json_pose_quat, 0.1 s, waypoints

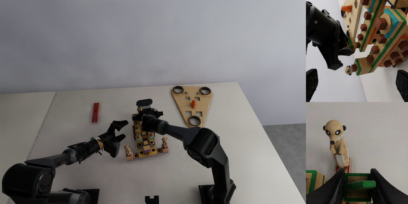R 415 5 134, 70 11 -70, 15 -99 0, 30. L 294 120 168, 62 -70 -36, -23 27 -93, 99. Camera -96 -35 887, 62 0 -79, -3 -100 -3
{"right": {"position": [0.415, 0.005, 0.134], "rotation": [0.029, -0.920, -0.070, -0.384], "gripper": 0.030}, "left": {"position": [0.294, 0.120, 0.168], "rotation": [0.205, -0.288, 0.771, -0.529], "gripper": 0.099}}

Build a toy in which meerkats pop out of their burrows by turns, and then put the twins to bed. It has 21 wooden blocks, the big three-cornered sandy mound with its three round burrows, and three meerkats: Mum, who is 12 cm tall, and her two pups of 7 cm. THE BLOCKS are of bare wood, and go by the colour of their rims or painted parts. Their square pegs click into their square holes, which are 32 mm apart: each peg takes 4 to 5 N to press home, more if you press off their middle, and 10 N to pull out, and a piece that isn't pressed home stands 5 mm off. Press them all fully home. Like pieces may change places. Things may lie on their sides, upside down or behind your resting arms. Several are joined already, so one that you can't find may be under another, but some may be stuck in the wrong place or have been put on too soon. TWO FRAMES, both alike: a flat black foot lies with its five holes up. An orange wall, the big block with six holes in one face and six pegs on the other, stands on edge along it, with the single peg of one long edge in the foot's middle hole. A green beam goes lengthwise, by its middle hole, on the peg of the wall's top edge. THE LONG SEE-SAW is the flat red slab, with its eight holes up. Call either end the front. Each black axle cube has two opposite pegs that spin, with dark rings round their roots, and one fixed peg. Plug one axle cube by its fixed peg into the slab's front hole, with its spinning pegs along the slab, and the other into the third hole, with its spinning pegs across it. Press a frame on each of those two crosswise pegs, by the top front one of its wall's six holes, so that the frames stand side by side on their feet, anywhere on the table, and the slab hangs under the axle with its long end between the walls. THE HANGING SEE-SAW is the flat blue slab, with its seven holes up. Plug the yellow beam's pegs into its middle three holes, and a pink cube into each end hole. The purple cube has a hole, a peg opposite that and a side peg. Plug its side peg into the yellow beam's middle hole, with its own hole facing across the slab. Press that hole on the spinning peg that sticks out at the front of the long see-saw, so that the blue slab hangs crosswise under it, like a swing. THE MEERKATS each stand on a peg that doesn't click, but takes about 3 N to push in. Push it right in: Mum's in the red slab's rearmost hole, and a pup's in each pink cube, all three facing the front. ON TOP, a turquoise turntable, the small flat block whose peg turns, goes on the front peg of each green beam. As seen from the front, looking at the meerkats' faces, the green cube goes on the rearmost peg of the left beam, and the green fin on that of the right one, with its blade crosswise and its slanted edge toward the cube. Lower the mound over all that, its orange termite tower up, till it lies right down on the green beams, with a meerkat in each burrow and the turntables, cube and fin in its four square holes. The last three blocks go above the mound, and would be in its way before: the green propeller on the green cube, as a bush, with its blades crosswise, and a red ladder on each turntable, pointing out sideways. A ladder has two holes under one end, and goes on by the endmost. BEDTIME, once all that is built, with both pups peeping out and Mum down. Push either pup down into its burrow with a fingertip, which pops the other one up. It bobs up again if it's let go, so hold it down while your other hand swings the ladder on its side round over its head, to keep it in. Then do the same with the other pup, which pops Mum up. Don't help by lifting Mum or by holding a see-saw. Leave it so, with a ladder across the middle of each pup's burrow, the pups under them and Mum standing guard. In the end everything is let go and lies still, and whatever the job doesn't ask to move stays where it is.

{"right": {"position": [0.417, 0.005, 0.125], "rotation": [0.035, -0.920, -0.074, -0.382], "gripper": 0.000}, "left": {"position": [0.293, 0.119, 0.167], "rotation": [0.206, -0.288, 0.771, -0.528]}}
